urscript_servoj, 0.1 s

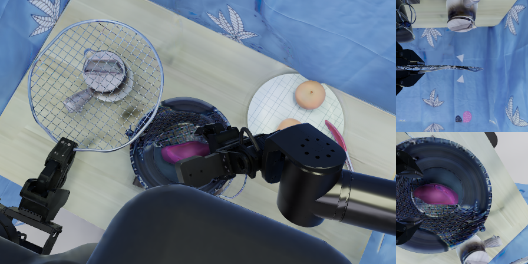R joints -62 -32 107 -124 -4 41 35, 249 55 173, -5 45 -89, 75 61 27, 69. L joints 82 32 -9 -129 112 -27 -50, 141 292 270, 100 2 0, 0 -1 100, 8. Camera 157 32 965, 15 7 -99, 40 -92 0
servoj([-1.0764, -0.5655, 1.8661, -2.1702, -0.0707, 0.7150, 0.6030]) # right
rq_move(92) # right
servoj([1.4300, 0.5536, -0.1546, -2.2485, 1.9584, -0.4669, -0.8755]) # left
rq_move(236) # left

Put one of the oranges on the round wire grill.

servoj([-1.0882, -0.6895, 1.7786, -2.2486, -0.1493, 0.7340, 0.5987]) # right
rq_move(90) # right
servoj([1.4109, 0.5751, -0.1710, -2.2215, 1.9369, -0.4446, -0.8782]) # left
rq_move(255) # left
